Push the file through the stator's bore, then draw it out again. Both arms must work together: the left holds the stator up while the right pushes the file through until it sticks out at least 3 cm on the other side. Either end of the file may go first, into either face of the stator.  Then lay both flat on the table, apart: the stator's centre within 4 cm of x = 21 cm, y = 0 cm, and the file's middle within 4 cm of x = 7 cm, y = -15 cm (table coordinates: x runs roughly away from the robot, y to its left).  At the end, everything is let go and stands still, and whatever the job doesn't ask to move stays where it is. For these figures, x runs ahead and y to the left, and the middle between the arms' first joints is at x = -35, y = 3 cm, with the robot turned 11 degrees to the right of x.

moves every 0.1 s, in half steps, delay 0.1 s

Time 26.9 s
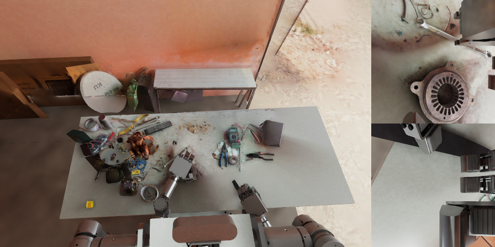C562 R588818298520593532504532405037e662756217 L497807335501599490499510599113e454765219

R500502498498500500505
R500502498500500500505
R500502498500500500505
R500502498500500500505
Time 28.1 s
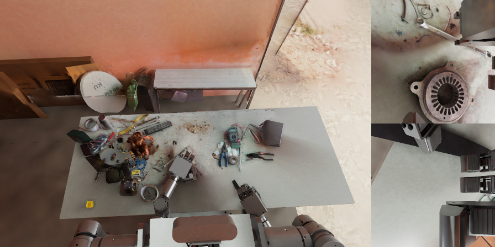C562 R588818298520593532504532405038e662756217 L497807335501599490499510599113e454765219

R500502500500500500505
R500502500500500500505
R500502498500500500505
R500502498498500500505
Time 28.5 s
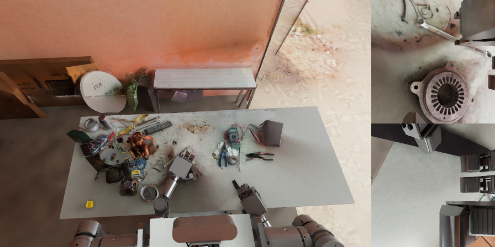C562 R588818298519593532504532405038e662756217 L497807335501599490499510599113e454765219

R500502498498500498505
R500502498500500500505
R498502498500500500505
R500502498500500500505
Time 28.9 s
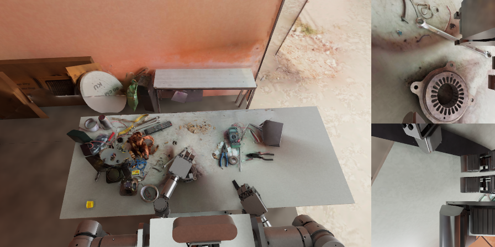C562 R588818298520593532504532405037e662756217 L497807335501599490499510599113e454765219

R500502498498498500505
R500502500498498500505
R500502498500500500505
R500502498500500500505
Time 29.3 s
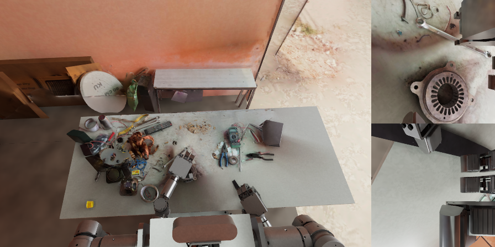C562 R588818298520593532504532405037e662756217 L497807335501599490499510599113e454765219

R498502500500500500505
R500502498500500500505
R500502498500500500505
R500502498498500498505
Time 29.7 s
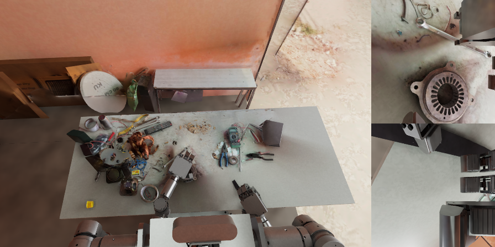C562 R588818298519593532504532405037e662756217 L497807335501599490499510599113e454765219

R500502498498500500505
R498502498500500500505
R500502498500500500505
R500502500500500500505
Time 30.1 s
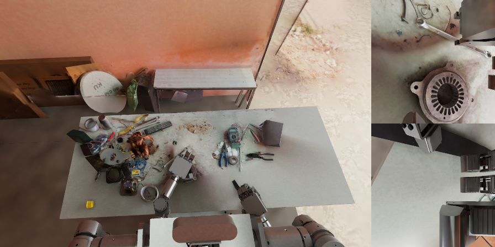C562 R588818298520593532504532405037e661756217 L497807335501599490499510599113e454765219

R500502500500500500505
R500502498498498500505
R500502498498498500505
R500500498500500500505
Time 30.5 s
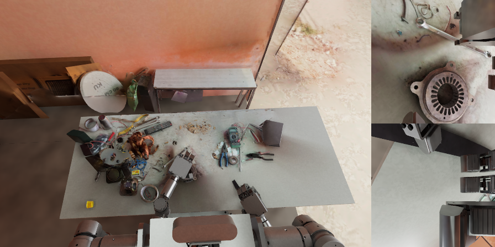C562 R588818298520593532504532405037e662756217 L497807335501599490499510599113e454765219

R500502498500500500505
R500502498500500500505
R500502498500500500505
R498502500500500500505
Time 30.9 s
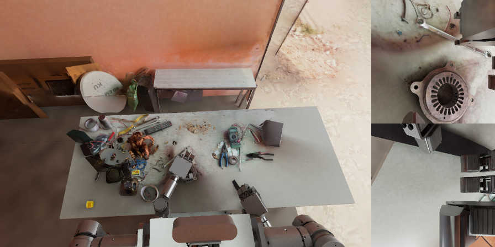C562 R588818298519593532504532405037e662756217 L497807335501599490499510599113e454765219

R500502500500500498505
R500502498498500498505
R498502498498500500505
R500502498500500500505
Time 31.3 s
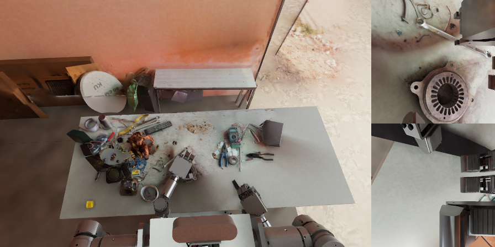C562 R588818298520592532504532405037e662756217 L497807335501599490499510599113e454765219

R500502498500500500505
R500502498500500500505
R500502498498498500505
R500502500498498500505
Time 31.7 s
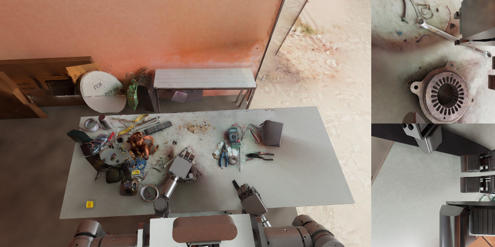C562 R588818298520593532504532405037e661756217 L497807335501599490499510599113e454765219

R500502500500500500505
R500502498500500500505
R500502498500500500505
R498502498500500500505
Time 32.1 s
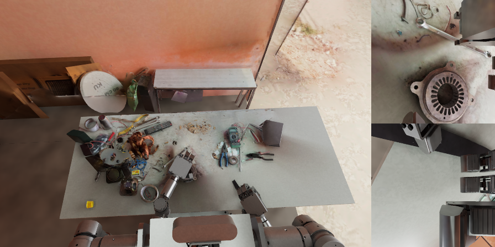C562 R588818298520593532504532405037e662756217 L497807335501599490499510599113e454765219

R498502498500500500505
R500502498498500500505
R500502498498500500505
R500502498500500500505
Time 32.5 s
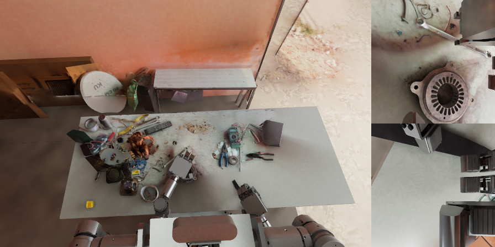C562 R588818298520593532504532405037e662756217 L497807335501599490499510599113e454765219

R500502498500500500505
R500502500500500500505
R500502498500498500505
R500502498498498500505
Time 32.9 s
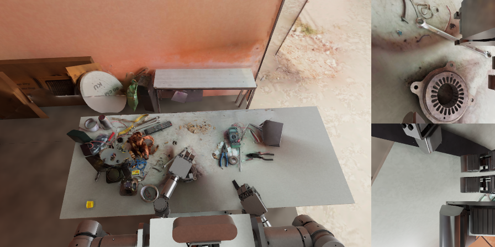C562 R588818298520593532504532405037e662756217 L497807335501599490499510599113e454765219

R500500500498500500505
R498502498500500500505
R498502498500500500505
R500502498500500498505
